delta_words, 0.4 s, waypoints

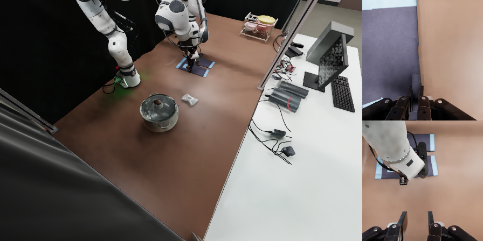R 58 577 932, 22 91 36, 87 -1 -50, 35. L 87 861 1121, 0 100 0, -46 0 -89, 11. Camera 881, 0 83 55, 100 0 0

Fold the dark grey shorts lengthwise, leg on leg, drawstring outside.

R right 0 tipaway 0 close 1 L right 31 up 109 away 64 tipaway 0 close 11
